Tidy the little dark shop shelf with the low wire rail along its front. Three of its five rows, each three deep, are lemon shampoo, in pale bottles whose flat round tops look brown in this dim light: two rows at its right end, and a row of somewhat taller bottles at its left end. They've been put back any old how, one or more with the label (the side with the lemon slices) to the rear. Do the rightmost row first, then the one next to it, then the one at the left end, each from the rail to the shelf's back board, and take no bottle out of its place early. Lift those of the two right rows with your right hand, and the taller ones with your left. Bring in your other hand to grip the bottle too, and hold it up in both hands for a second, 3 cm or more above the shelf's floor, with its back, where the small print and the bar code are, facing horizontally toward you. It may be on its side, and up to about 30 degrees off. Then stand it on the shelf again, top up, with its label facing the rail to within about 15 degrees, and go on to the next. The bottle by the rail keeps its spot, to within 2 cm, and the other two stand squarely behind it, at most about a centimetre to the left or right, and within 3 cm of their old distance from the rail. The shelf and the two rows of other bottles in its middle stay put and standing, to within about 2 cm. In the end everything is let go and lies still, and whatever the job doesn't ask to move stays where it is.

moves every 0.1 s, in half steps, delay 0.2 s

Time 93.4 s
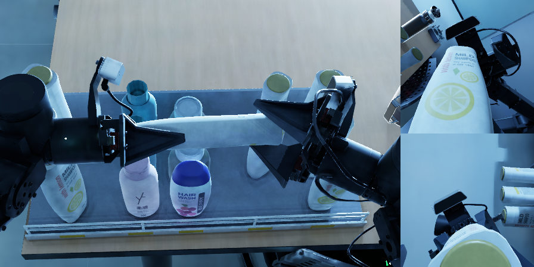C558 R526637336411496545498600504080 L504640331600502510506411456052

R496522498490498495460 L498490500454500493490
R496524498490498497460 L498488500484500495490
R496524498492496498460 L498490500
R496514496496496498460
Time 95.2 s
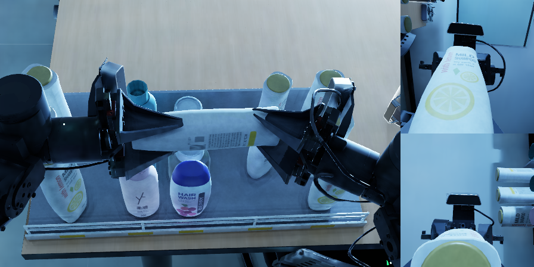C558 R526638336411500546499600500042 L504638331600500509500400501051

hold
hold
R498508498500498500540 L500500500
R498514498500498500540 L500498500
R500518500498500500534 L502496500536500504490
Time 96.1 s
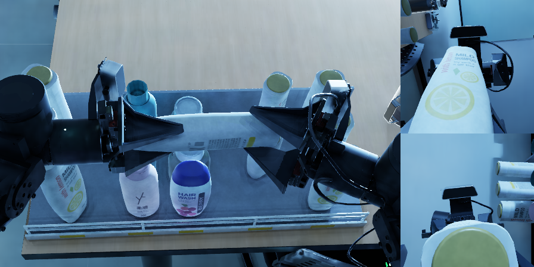C558 R525639334409499542500600502080 L504641331599502510505403476051

R506514508494512500500 L500482498642502512490
R506514508494512500500 L500482496642502510490
R506514508492512500500 L500482496642502510490
R506516508492512500500 L500480496642502510490
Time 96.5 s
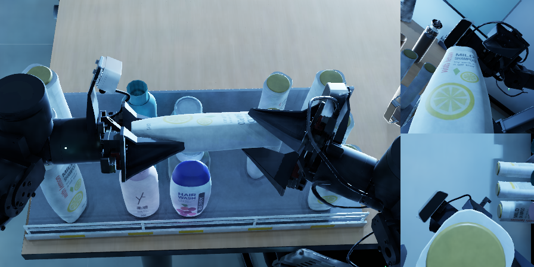C558 R525639333410499543500600503080 L504641332599503511511450414051

R506518508490512499500 L500482494642502512490
R508518508492512500500 L500482494642502512490
R508518508492512500500 L500482494640502512490
R505512510492512500500 L500482494638502510490
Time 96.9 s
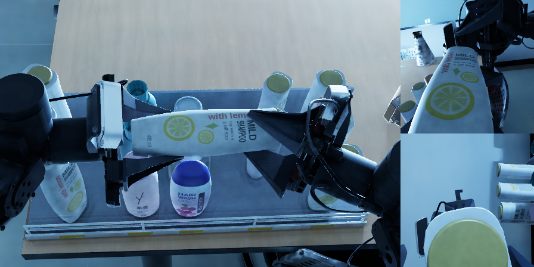C558 R525638333411499546500600503080 L504641332599503511510531405051

R505506510492512500500 L500482494636502510490
R507506512492510500500 L500482494592502505490
R507502512492508500500 L500482494584502505490
R505500512492508500500 L500482494592502505490
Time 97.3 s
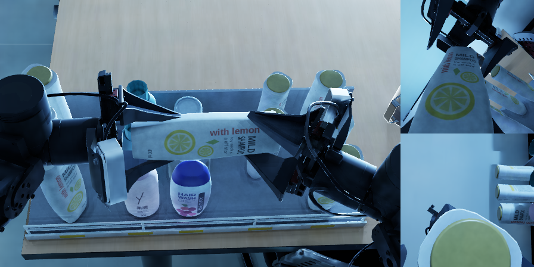C558 R524638332412500548501600502080 L504641332599502512504589454051

R505504510494508500500 L500482494568502504490
R507510510494508500500 L500482494536502500490
R507512512494508500500 L500484494512502497490
R507514512492508500500 L502484494506502496490
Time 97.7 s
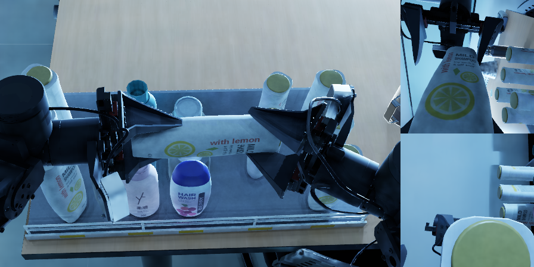C558 R524636332412500548501600502080 L504641332599502512499600493051

R507514512492508500500 L502484494
R505512512494508500500 L500482494
R505508510496506500500 L500484494
R504508506 L500488496
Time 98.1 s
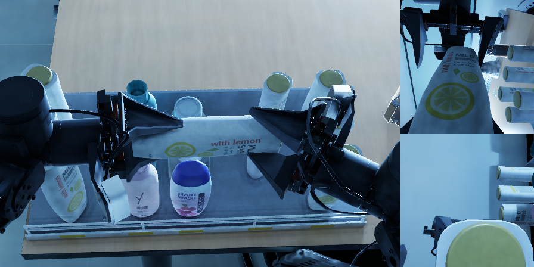C558 R525637333413501549501600501080 L504640332599501511499600498051

R502508502 L500492498
R500506502
hold
hold
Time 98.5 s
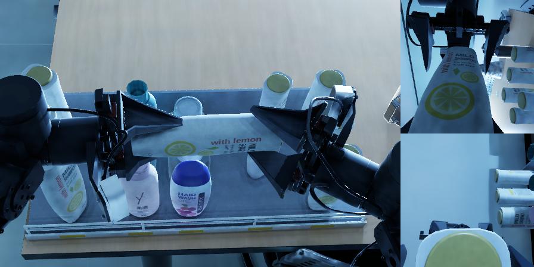C558 R525637333414501551501600500080 L504639331599500511500600499051

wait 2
R500504500498502500500
R500506502
R500506500498502500460
R500502498500500500460
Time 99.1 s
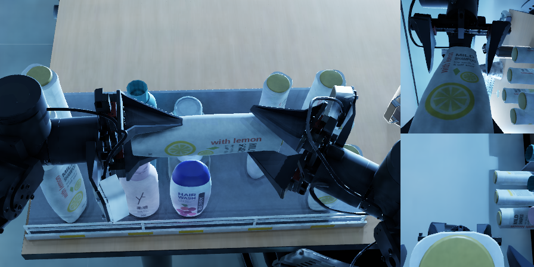C558 R525638334414502551501600499080 L504638331599500511500600499051

R500500498502500500460
R500498498502500500460
R498502498500500500460
R498502498500500500460
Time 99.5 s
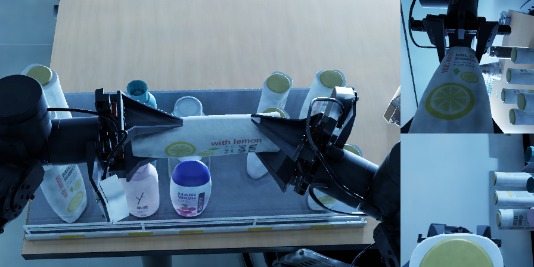C558 R526638334415502552501600499043 L504639331599500510500600498051

R498502500500500500460
R500496500 L498504500500498500534
R500492498502500500490 L496510500500498500534
R500488498504500502490 L486518499500498500529
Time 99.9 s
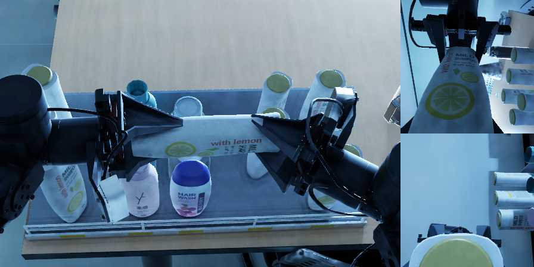C558 R526638334415502552501600499042 L504639331599500510500600499053

R500476498510500503490 L476532501494498504510
R500470498512500505490 L458534502490500503500
R500468498512500505490 L444530497490500503500
R502466498512498499490 L436528494490500503500
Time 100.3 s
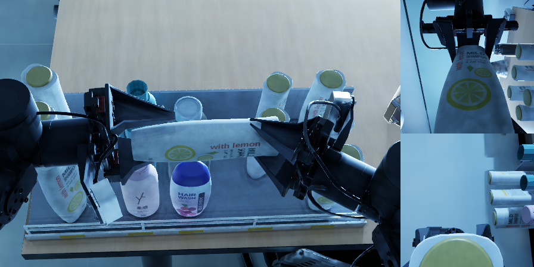C558 R525640334415504552502600496042 L502637331599498511502600504084

R502464500512498495490 L436524492490502505500
R504462500513498485490 L452526495488502505500
R508460502515498479490 L466528496486502503500
R510460505516500469490 L484526497486500501500
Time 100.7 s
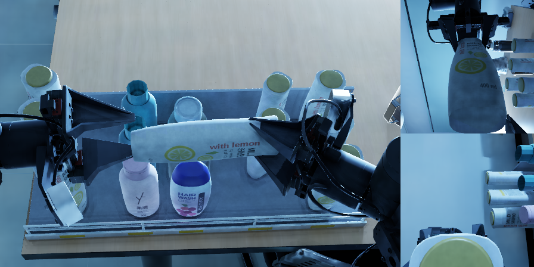C558 R525640334415507552506600496042 L489638330599498511502600505084

R512464507514500463490 L494526500488500501500
R514468509512500461490 L500524502488500503500
R514470509512498459490 L500524502486500503500
R514474507512498459490 L500524502486500503500
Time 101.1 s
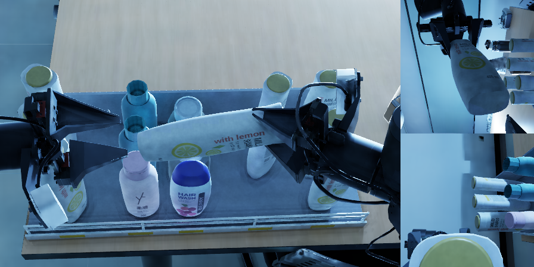C558 R527637336418523553527596499042 L486638329599498511502600505084

R514474507512498459490 L500524502488500501500
R514476507512496461490 L500520502490500501500
R512478507512496461490 L500512502494500502500
R512482507510496461490 L498508502
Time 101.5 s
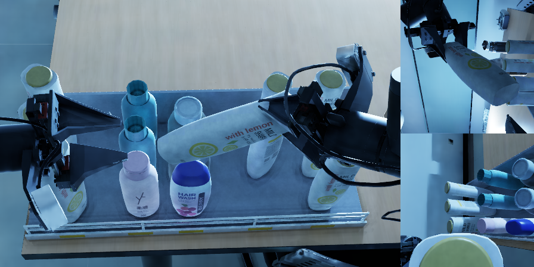C558 R530636338427542554550587500042 L486639329599499511501600502084

R512486509510496461490 L500504502
R514492509510498461490
R514496509510498461490
R513504511512498461490
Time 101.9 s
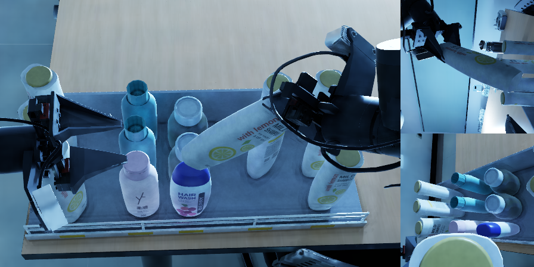C558 R533636340440559554571570502042 L486641329599500511500600499084

R513510513512498463490
R513522515510498461490
R513528517510500461490
R511540517512500465490
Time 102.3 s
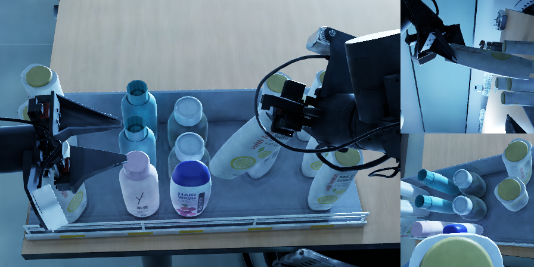C558 R537642341461574555590544504042 L486641329599500511500600500084

R509550519512500467490
R505552520514500473490
R501544522515500479490
R499542522517502483490
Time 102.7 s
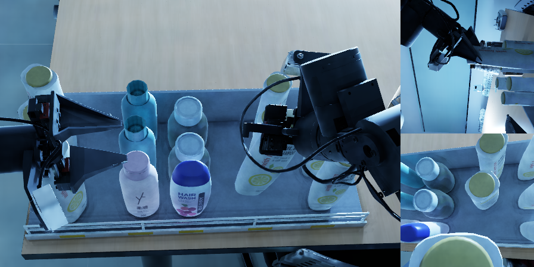C558 R539655342480582554598520505042 L486641329599500511500600500084

R497542520517502485490
R497542520515502489490
R497540520514502493490
R499514520514502497490
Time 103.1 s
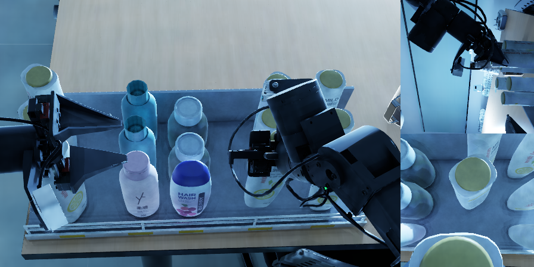C558 R539670343491583555600506507042 L486641329599500511500600500084

R497508520514502499490
R497508520514502499490
R497508516512502499490
R499504514510502501490
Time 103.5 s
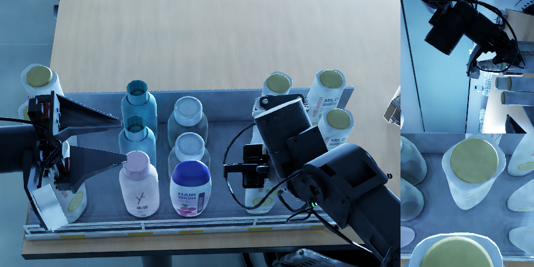C558 R539679344495582556600502507042 L486641329599500511500600500084

R499500518512502501490
R499502516512502501490
R499496516510502501490
R499498512508502502490
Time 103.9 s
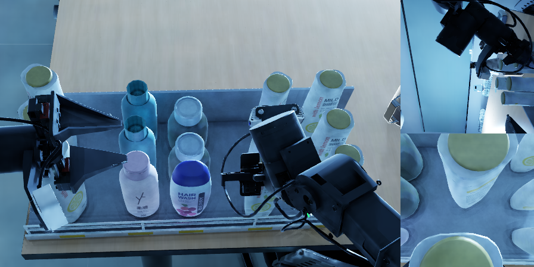C558 R539683344495582557600501507042 L486641329599500511500600500084

R499504510506502502490
R500510508
R500510500498500500521
R500510492492500500521
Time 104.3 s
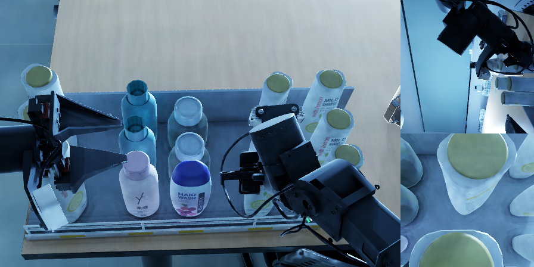C558 R539684346496579561600501507042 L486641329599500511500600500084

R501510490492500500519
hold
R500494502
R500494502
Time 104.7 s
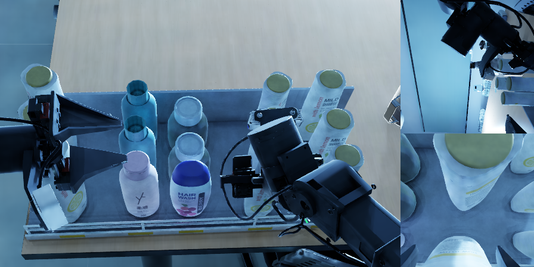C558 R539686345496581558600500507062 L486641329599500511500600500084

R500494502
R500496502
hold
hold
